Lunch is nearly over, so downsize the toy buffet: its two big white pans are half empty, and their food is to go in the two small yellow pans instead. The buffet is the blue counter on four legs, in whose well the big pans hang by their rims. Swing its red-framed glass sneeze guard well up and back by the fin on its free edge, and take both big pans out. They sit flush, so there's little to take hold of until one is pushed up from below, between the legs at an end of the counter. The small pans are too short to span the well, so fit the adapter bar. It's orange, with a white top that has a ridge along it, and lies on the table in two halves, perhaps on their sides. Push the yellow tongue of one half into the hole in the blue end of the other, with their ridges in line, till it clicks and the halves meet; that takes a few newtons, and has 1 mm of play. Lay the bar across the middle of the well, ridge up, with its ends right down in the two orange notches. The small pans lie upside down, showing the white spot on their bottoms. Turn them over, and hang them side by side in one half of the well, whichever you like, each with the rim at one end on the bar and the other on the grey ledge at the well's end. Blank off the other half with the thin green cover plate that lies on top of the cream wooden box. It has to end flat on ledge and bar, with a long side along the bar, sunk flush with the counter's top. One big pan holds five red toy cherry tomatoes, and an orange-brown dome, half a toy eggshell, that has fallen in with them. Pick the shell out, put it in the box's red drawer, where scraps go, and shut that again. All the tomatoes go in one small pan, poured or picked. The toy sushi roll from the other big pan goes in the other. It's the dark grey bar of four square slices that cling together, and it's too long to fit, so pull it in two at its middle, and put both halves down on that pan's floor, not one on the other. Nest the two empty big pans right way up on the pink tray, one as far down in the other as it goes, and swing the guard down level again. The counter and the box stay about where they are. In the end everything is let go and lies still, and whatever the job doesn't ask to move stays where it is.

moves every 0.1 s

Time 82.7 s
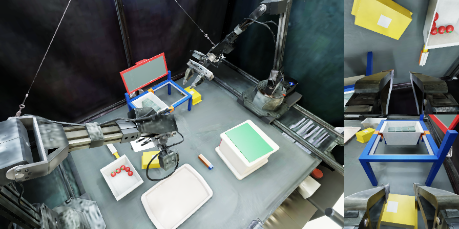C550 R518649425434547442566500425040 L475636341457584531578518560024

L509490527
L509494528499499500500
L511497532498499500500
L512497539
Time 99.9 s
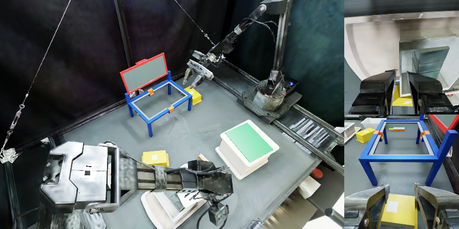C550 R518649425434547442566500425040 L510658307461588527578516560015

L497509496499500503500
L497509496499500503500
L497509497499501503500
L497509497499501503500
L497509496499500503500
R504499492500507498506 L503496492499500503500
R509499483501513495506 L509483488499500503500
R509498481501512495500 L512482488
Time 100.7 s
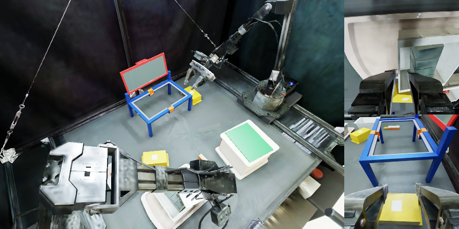C550 R519649424430550449558499419045 L511654305459587527577517561016

R511497474502513494500 L503484494500495499531
R516498468502516492500 L493487502501488497531
R519497462502517492500 L487490507501484496518
R521498460502516493500 L482495510501482497500
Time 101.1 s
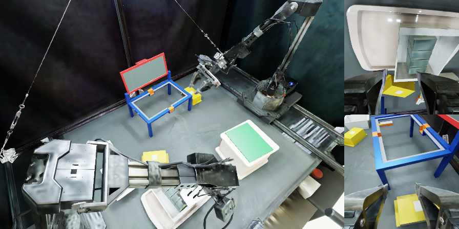C550 R524647414425557465541498409046 L510648306461589523570512571046

R519499465502513494500 L483499509500484498500
R520500464500511494500 L484501507500486498500
R521500463499510493500 L484502506500486498500
R522500461498509493500 L484502507500485498500
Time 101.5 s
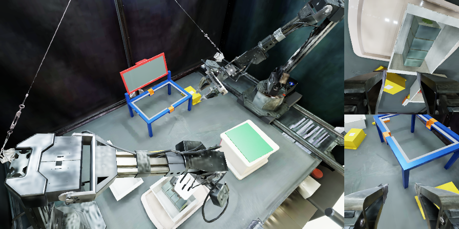C550 R530645402425561476527496404046 L504646309461591517556509582046

R516501473499506495500 L488503505500490499500
R513503472497506492500 L488504505500489499500
R512504469495508489500 L486504506500486499500
R512503463495505489500 L484504507500485499500
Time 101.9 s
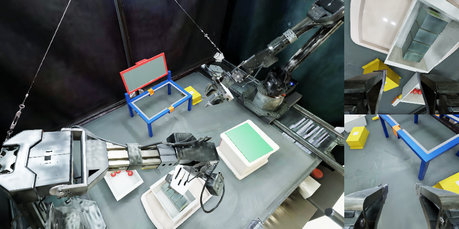C550 R535646391429568480517488402046 L500645312462592513544506590046

R506501461496506488500 L482505510500483499500
R500501467497508488500 L480505510500480498500
R500502472497506489500 L485506506500485500500
R499504473496508486500 L484506507500485500500
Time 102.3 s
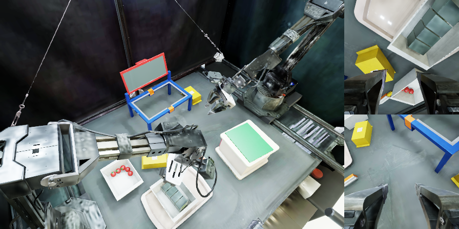C550 R537646381436575483506483402046 L494645315463593507525503597046

R497504471494511484500 L483506508500482499500
R496505466495512483500 L479507510500478499500
R495505467496512483500 L478506513500476499500
R493505469496512483500 L478507511500477499500
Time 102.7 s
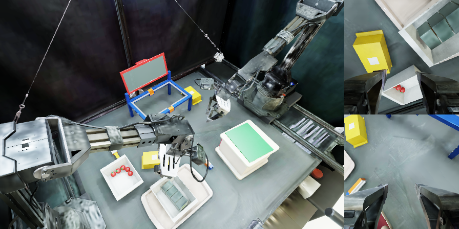C550 R535648372451586487485477404046 L487645319466594499500501600046

R493504470496512484500 L479506511500477499500
R495503479497508490500 L486507506499485500500
R496502481498507491500 L488507505499487500500
R496502481498507491500 L488507504499487500500
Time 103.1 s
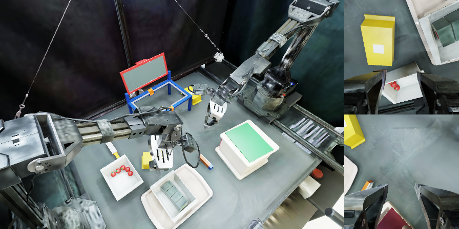C550 R534649365463592489469477408046 L482645322469595494480500598046

R496501481498507491500 L488507504500486500500
R498500485498504494500 L491506504499490500500
R498500488499503495500 L493507502499492501500
R498500488499503495500 L494507501499492501500
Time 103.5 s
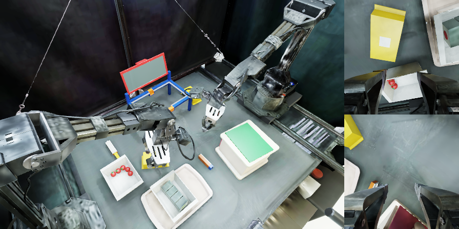C550 R533650362470595490460478411046 L479645324471595492468499595046

R498500487499503495500 L493507502499491501500
R497500487498503495500 L492507503499491501500
R498500487498502495500 L492507503498491501500
R498500489499502495500 L494507501498492501500
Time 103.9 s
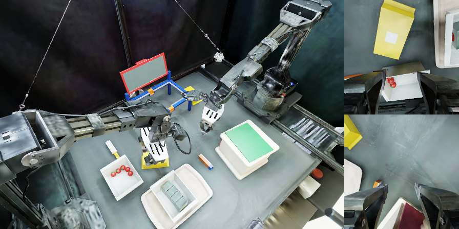C550 R533651358476597489454479414046 L477645326473596489459499591046

R498499493 L496506500498495501500
R498499495 L498507498
R499499496 L499507498
R498498497 L499507498
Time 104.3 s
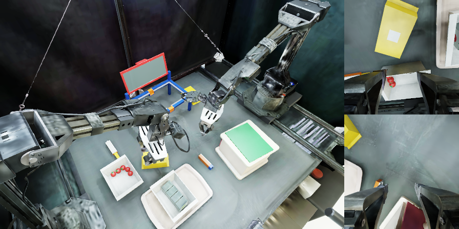C550 R533651358478597489452480415046 L476645326473596488457499590046

R498498497 L499507498
R498498496 L500507498
R499499497 L499507498
R499499498 L499507498
R499498497 L499507498
R499499498 L499507498
R499498497 L499507498
R499498497 L499506498
R499499498 L500506498
R499498497 L500504499
R499498497 L499503499
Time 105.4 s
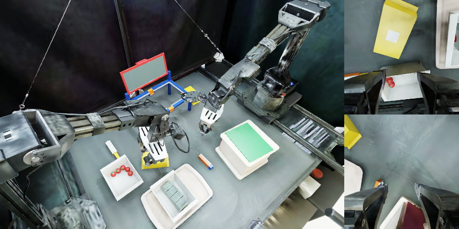C550 R533651357478597489452480415046 L476646326473595487456499590046

R499498497 L500503500
R499498497 L500503499
R499498497 L500503499
R499499498 L500503499
R499499498 L500503499
L499503500
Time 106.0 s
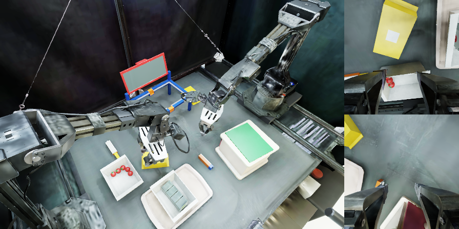C550 R532650357478597489453479414046 L476646326473595487456500590046

L500502500
hold
R499502491498504494500 L494500504501492499500
R497503483496509488500 L487501509502484499500
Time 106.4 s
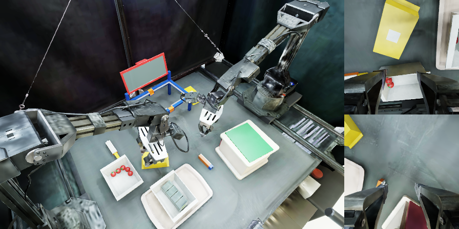C550 R532651355482598488450480416046 L475647326473595486451499587046

R496504478495512484500 L481500512502478498500
R495503478494514483500 L480498513502477498500
R495503478494513482500 L481497513503478498500
R494502480493513482500 L483497512503478498500
